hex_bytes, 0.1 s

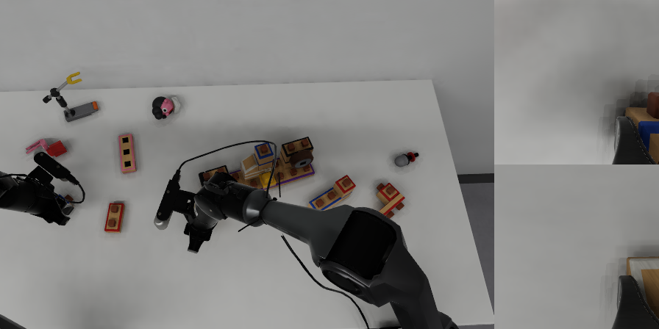R -102 834 254, -26 96 6, 25 0 97, 31. L -402 835 298, 16 97 21, 80 0 -60, 31. Camera 853, 0 90 43, 100 -1 0

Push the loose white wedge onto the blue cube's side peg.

81F8277617EF80A80ECEC83780C7758177F981ACDF
